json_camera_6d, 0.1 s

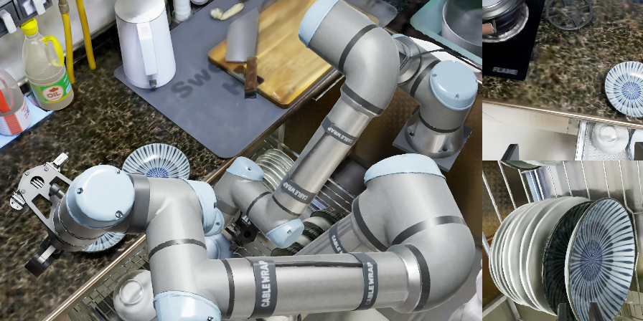R 12 103 1684, 29 -10 95, -70 66 28, 21. L -299 133 1034, -42 29 86, 55 -67 50, 88. Camera 1337, 0 -58 -81
{"right": {"position": [0.012, 0.103, 1.684], "rotation": [0.653, 0.748, -0.120, -0.702, 0.657, 0.276], "gripper": 0.021}, "left": {"position": [-0.299, 0.133, 1.034], "rotation": [-0.725, -0.677, -0.122, 0.546, -0.674, 0.497], "gripper": 0.088}}

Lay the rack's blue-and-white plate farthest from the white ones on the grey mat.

{"right": {"position": [0.027, 0.108, 1.705], "rotation": [0.702, 0.701, -0.129, -0.629, 0.694, 0.349], "gripper": 0.021}, "left": {"position": [-0.299, 0.133, 1.034], "rotation": [-0.725, -0.678, -0.122, 0.546, -0.674, 0.497], "gripper": 0.088}}
